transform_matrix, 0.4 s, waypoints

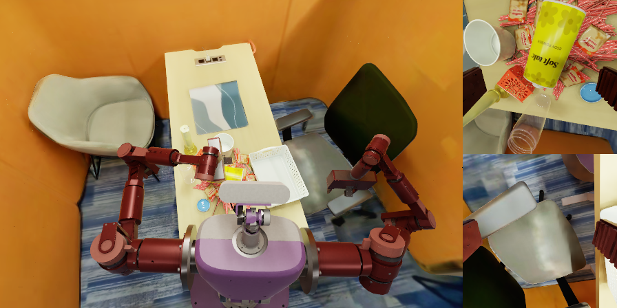R 308 -417 165, -2 -2 -100, 3 100 -3, 92. L 386 103 234, 30 -6 -95, -94 -16 -28, 92. Camera -91 45 1225, 47 1 -88, 2 -100 0
right matrix: -0.999 0.028 -0.016 0.308 0.028 0.999 -0.025 -0.417 0.015 -0.025 -1.000 0.165; gripper: 0.092
left matrix: 0.141 -0.945 0.295 0.386 -0.985 -0.165 -0.056 0.103 0.101 -0.283 -0.954 0.234; gripper: 0.092

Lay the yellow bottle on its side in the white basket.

right matrix: -0.999 0.028 -0.016 0.308 0.028 0.999 -0.026 -0.417 0.015 -0.027 -1.000 0.165
left matrix: -0.148 -0.929 0.340 0.390 -0.989 0.136 -0.058 0.094 0.007 -0.345 -0.939 0.133
